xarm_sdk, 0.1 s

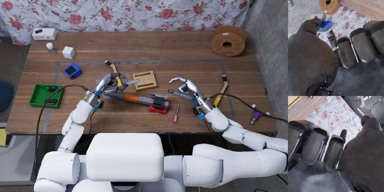R 458 -158 246, 5 99 -11, -99 7 13, 36, tips -56 -140 236, -53 -185 236, -23 -145 131, -4 -146 130, 13 -153 123. L 487 50 232, 8 -94 -33, 99 11 -6, 9, tips -54 163 214, -56 181 214, -29 158 121, -10 158 117, 5 162 110. Camera -166 -42 1252, 50 1 -87, 1 -100 0
right.set_servo_cartesian([458.0, -158.5, 245.8, 129.6, 80.2, -143.9])
right.set_gripper_position(330)
right.move_thumb(-55.8, -139.6, 235.7)
right.move_index(-52.7, -185.1, 235.5)
right.move_middle(-23.5, -145.0, 131.4)
right.move_ring(-3.5, -146.0, 130.1)
right.move_little(12.9, -153.1, 123.2)
left.set_servo_cartesian([487.1, 50.1, 232.5, -169.9, 70.4, 105.6])
left.set_gripper_position(81)
left.move_thumb(-53.9, 162.9, 213.8)
left.move_index(-56.4, 181.0, 213.7)
left.move_middle(-28.5, 157.9, 121.0)
left.move_ring(-10.3, 158.2, 117.2)
left.move_little(4.6, 162.3, 110.1)

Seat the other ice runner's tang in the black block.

right.set_servo_cartesian([474.7, -131.7, 239.2, 163.7, 80.3, -111.8])
right.set_gripper_position(419)
right.move_thumb(-57.4, -136.2, 236.3)
right.move_index(-54.4, -189.0, 236.3)
right.move_little(12.9, -153.2, 123.1)
left.set_servo_cartesian([495.2, 46.9, 228.6, -177.5, 66.3, 97.9])
left.set_gripper_position(0)
